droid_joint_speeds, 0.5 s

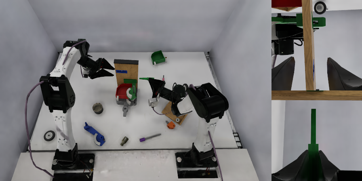R joints 16 116 34 81 -44 -90, 408 -91 125, 50 86 0, 1 0 100, 11. L joints -6 129 122 -82 44 -90, 425 125 184, -4 -69 -72, 100 -9 3, 40. Camera -109 9 852, 53 -2 -85, -2 -100 1

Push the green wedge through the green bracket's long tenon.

[0.00, 0.00, 0.00, 0.00, 0.00, 0.00, 1.00, 0.00, 0.00, -0.01, 0.01, 0.00, 0.00, 0.57]
